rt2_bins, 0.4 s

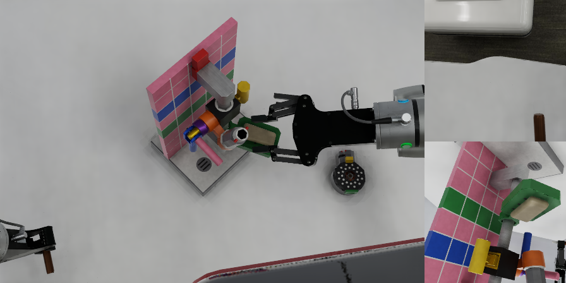R 329 -49 222, 19 93 -30, -96 12 -26, 32. L 259 278 86, 11 -19 -97, -11 97 -21, 10. Camera 100 55 831, 35 -6 -93, -16 -99 0

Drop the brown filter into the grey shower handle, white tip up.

0 128 128 128 128 128 128 118 129 116 142 118 117 112 255
